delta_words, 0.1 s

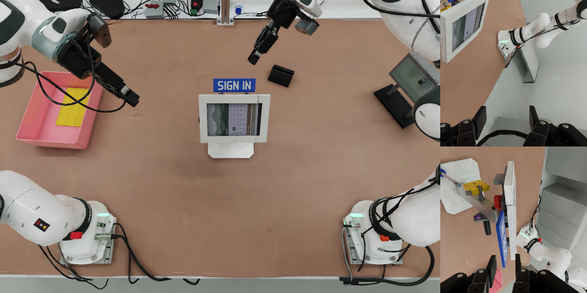R 97 635 519, -52 64 -57, 1 -66 -75, 28. L -205 546 325, 76 45 -48, 31 -89 -35, 59. Camera 1036, 0 93 36, 100 0 0

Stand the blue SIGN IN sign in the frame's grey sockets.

R down 9 away 2 ccw 1 tipright 2 close 1 L right 0 close 1
